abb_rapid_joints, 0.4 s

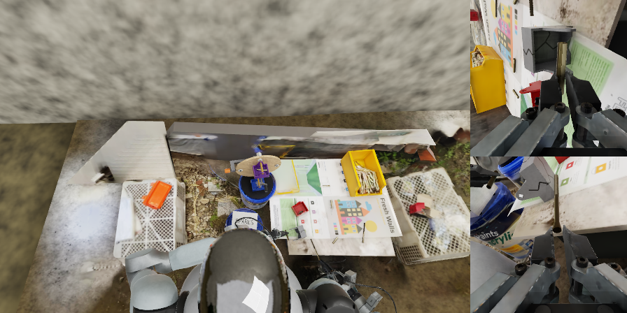R joints -122 61 51 86 56 12 -60, 133 -359 41, 79 50 -35, 26 -79 -55, 9. L joints 39 -63 45 -107 66 -4 31, 253 -211 70, 19 -80 -57, -12 56 -82, 7. Camera 59 8 1267, 44 1 -90, -1 -100 -2
T_ROB_R: MoveAbsJ [-122.3,61.3,50.7,85.7,56.1,12.4,-59.7], vmax, fine, tool0;
T_ROB_R: g_MoveTo 8.9;
T_ROB_L: MoveAbsJ [39.5,-63.1,44.8,-106.8,65.6,-3.6,30.8], vmax, fine, tool0;
T_ROB_L: g_MoveTo 7.5;

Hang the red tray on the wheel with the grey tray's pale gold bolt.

T_ROB_R: MoveAbsJ [-116.2,57.7,50.8,86.5,55.4,5.4,-58.2], vmax, fine, tool0;
T_ROB_R: g_MoveTo 0.0;
T_ROB_L: MoveAbsJ [36.7,-62.2,42.9,-109.5,61.6,-6.5,33.7], vmax, fine, tool0;
T_ROB_L: g_MoveTo 0.0;
